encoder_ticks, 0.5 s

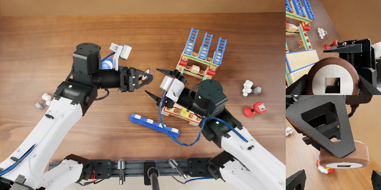R joints 29 62 31 19 -27 -25, 275 -11 250, 55 81 -20, 82 -47 32, 76. L joints -17 77 52 -8 60 -28, 283 12 269, 15 -95 -26, -50 -30 81, 51. Camera 61 29 780, 30 -1 -95, -2 -100 0
2382,2752,2401,2262,1745,1767,76,1850,2926,2645,1956,2726,1728,51

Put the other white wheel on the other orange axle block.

2399,2778,2427,2291,1764,1772,76,1850,2926,2645,1956,2726,1728,10
